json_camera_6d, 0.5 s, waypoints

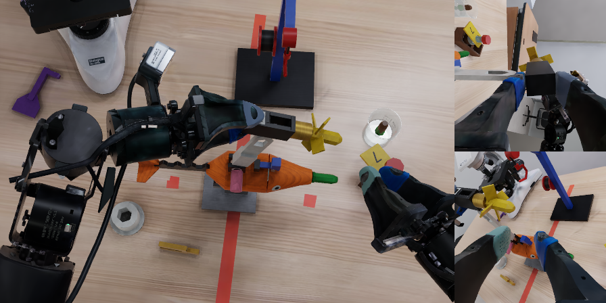R 169 26 674, -50 -69 52, 78 -10 62, 26. L 26 -34 663, 94 -14 32, 27 -30 -91, 27. Camera 910, 0 -32 -95
{"right": {"position": [0.169, 0.026, 0.674], "rotation": [0.380, -0.714, -0.587, 0.776, -0.098, 0.623], "gripper": 0.026}, "left": {"position": [0.026, -0.034, 0.663], "rotation": [-0.225, -0.944, 0.241, 0.272, -0.299, -0.915], "gripper": 0.027}}

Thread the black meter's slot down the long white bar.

{"right": {"position": [0.169, 0.025, 0.673], "rotation": [0.382, -0.713, -0.588, 0.776, -0.098, 0.623], "gripper": 0.027}, "left": {"position": [0.023, -0.037, 0.665], "rotation": [-0.237, -0.942, 0.237, 0.274, -0.299, -0.914], "gripper": 0.000}}
